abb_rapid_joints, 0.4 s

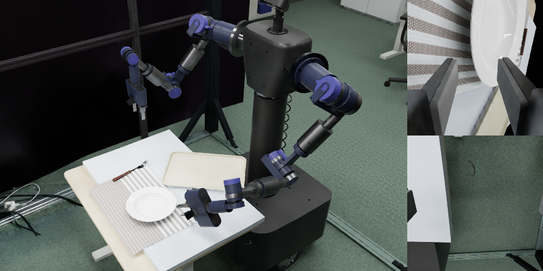R joints 117 -69 -67 -105 12 139 -5, 412 -484 136, -2 -1 -100, -1 -100 1, 89. L joints 55 101 -115 -82 -32 92 -22, 574 207 83, 27 -78 -56, 18 -54 83, 29. Camera 1206 1301 1310, -46 -68 -56, -83 56 0
T_ROB_R: MoveAbsJ [117.4,-68.5,-67.0,-104.7,12.3,139.1,-5.2], vmax, fine, tool0;
T_ROB_R: g_MoveTo 89.5;
T_ROB_L: MoveAbsJ [55.4,101.2,-114.8,-81.8,-32.3,92.1,-22.1], vmax, fine, tool0;
T_ROB_L: g_MoveTo 29.0;

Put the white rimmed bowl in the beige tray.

T_ROB_L: MoveAbsJ [54.0,101.7,-114.4,-77.1,-31.2,88.9,-21.2], vmax, fine, tool0;
T_ROB_L: g_MoveTo 27.8;
